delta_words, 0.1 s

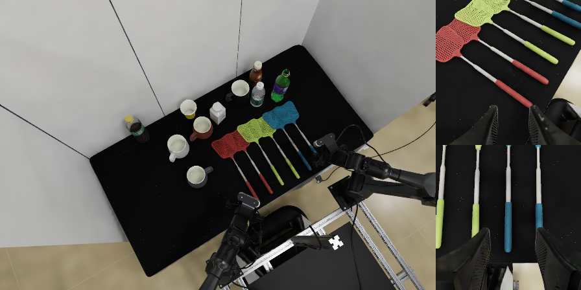R 392 1185 327, -24 88 40, 87 1 50, 39. L 97 1158 130, 27 75 60, 91 0 -41, 27. Camera 1362, -1 96 29, 100 1 0

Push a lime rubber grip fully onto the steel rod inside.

R left 2 away 1 tipaway 0 open 1 L tipaway 0 open 1
